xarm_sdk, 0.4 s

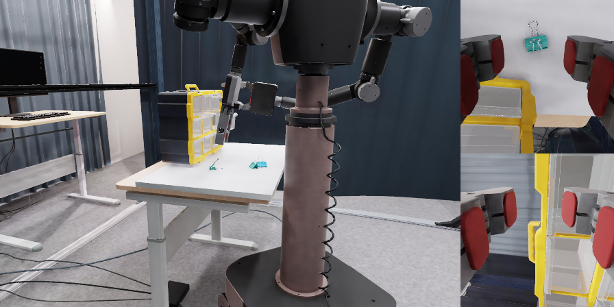R 606 44 304, 66 73 15, 9 12 -99, 54. L 327 178 118, 5 21 -98, -81 58 8, 72. Camera -808 679 355, 88 -42 -23, -43 -90 0
right.set_servo_cartesian([606.5, 44.2, 304.2, -81.5, 0.7, -42.0])
right.set_gripper_position(431)
left.set_servo_cartesian([327.2, 177.7, 117.6, 175.3, 11.5, -126.3])
left.set_gripper_position(577)

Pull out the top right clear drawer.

right.set_servo_cartesian([604.9, 43.7, 298.9, -81.7, 0.9, -42.1])
right.set_gripper_position(430)
left.set_servo_cartesian([329.0, 180.7, 107.8, 174.6, 11.8, -126.3])
left.set_gripper_position(572)
